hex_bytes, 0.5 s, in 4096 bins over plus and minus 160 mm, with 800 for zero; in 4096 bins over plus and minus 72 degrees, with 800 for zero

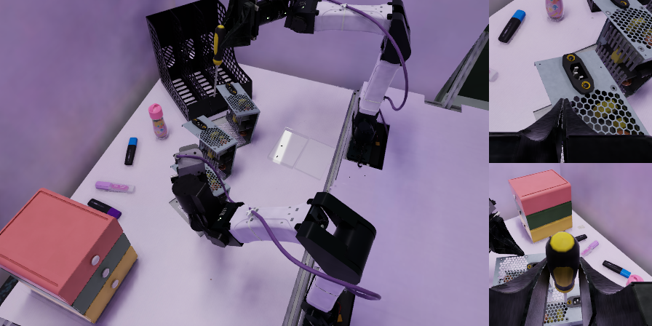R -60 538 786, -79 -9 -60, -61 5 79, 26. L -146 763 540, -32 20 93, 95 1 32, 0. Camera 942, 0 80 60, 100 0 0

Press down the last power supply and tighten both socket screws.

800800800800800800FFF7F17FC8037FB8077FAFFC
